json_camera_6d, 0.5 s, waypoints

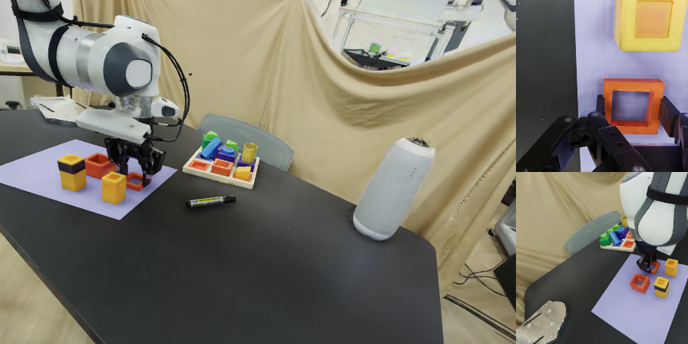R -303 18 630, -22 87 43, -96 -28 6, 54. Camera 372, 23 -87 -43
{"arm": {"position": [-0.303, 0.018, 0.630], "rotation": [-0.174, 0.400, -0.900, -0.959, -0.277, 0.063], "gripper": 0.054}}

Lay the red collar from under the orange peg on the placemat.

{"arm": {"position": [-0.301, 0.018, 0.633], "rotation": [-0.175, 0.400, -0.900, -0.959, -0.277, 0.064], "gripper": 0.020}}
